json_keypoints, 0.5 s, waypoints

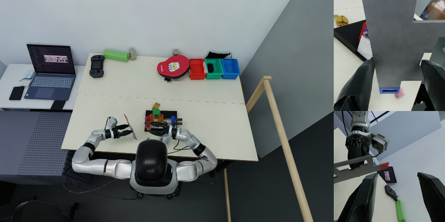R 220 33 249, 16 98 6, 46 -13 88, 45. L 254 167 142, 41 -87 -27, -75 -49 44, 51. Camera -155 -40 1126, 48 0 -88, 3 -100 2
{"right": {"points": [200.8, -85.1, 242.1, 205.5, 37.3, 220.8, 235.4, 28.8, 277.8]}, "left": {"points": [204.3, 271.2, 174.9, 227.1, 149.4, 157.5, 280.2, 184.2, 126.6]}}

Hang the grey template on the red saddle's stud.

{"right": {"points": [174.7, -77.5, 181.1, 184.2, 46.2, 183.6, 229.7, 25.6, 223.0]}, "left": {"points": [177.7, 226.0, 134.7, 238.5, 122.0, 144.0, 256.2, 134.8, 124.0]}}
